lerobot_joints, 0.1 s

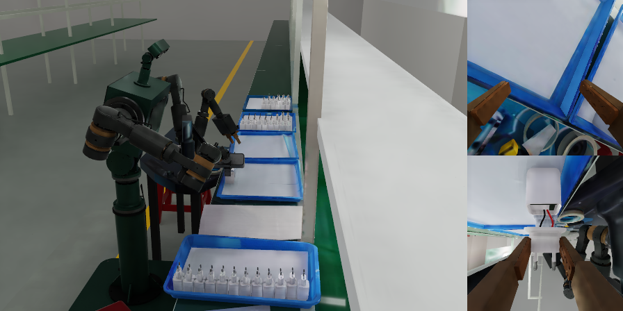R joints -6 75 156 100 35 -8 27, 367 65 94, -3 86 -51, -100 -4 -1, 27. L joints -120 -114 106 -153 42 134 -13, 356 431 81, 50 3 -86, 51 -82 27, 72. Camera 591 -1836 836, -10 93 -34, 99 11 0
{"right_j1.pos": -5.8, "right_j2.pos": 75.1, "right_j3.pos": 156.0, "right_j4.pos": 99.9, "right_j5.pos": 35.4, "right_j6.pos": -8.3, "right_j7.pos": 26.9, "right_grip.pos": 37, "left_j1.pos": -120.3, "left_j2.pos": -114.0, "left_j3.pos": 105.6, "left_j4.pos": -153.3, "left_j5.pos": 41.7, "left_j6.pos": 134.0, "left_j7.pos": -12.5, "left_grip.pos": 100}

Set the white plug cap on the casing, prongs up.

{"right_j1.pos": -5.3, "right_j2.pos": 75.8, "right_j3.pos": 154.9, "right_j4.pos": 98.6, "right_j5.pos": 33.7, "right_j6.pos": -7.1, "right_j7.pos": 28.5, "right_grip.pos": 23, "left_j1.pos": -120.3, "left_j2.pos": -114.0, "left_j3.pos": 105.6, "left_j4.pos": -153.3, "left_j5.pos": 41.7, "left_j6.pos": 134.0, "left_j7.pos": -12.5, "left_grip.pos": 100}
